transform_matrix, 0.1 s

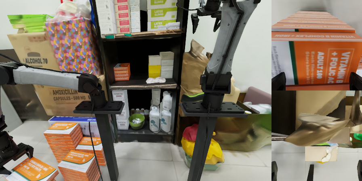R 273 -268 829, 45 1 -89, 3 -100 0, 98. L -133 621 278, 2 -6 -100, 96 -27 3, 75. Camera -409 2 788, 91 14 -39, 12 -99 -6
right matrix: 0.894 0.028 0.447 0.273 0.026 -1.000 0.009 -0.268 0.447 0.004 -0.895 0.829; gripper: 0.098
left matrix: 0.272 0.962 0.020 -0.133 0.961 -0.271 -0.057 0.621 -0.049 0.034 -0.998 0.278; gripper: 0.075

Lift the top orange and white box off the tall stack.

left matrix: 0.304 0.933 -0.191 -0.145 0.953 -0.299 0.058 0.642 -0.003 -0.200 -0.980 0.328
